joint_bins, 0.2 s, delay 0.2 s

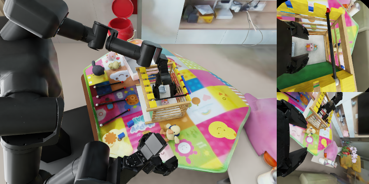R joints 24 -16 -32 -153 -8 72 39, 370 -340 239, 78 21 -60, 27 -96 1, 82. L joints -54 10 -62 -59 -17 21 -65, 527 -35 63, 3 -42 -91, -97 21 -13, 65. Camera 189 -481 915, 19 53 -83, 94 -34 0

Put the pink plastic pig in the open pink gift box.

128 128 128 128 128 128 128 255 127 118 127 149 128 117 135 204
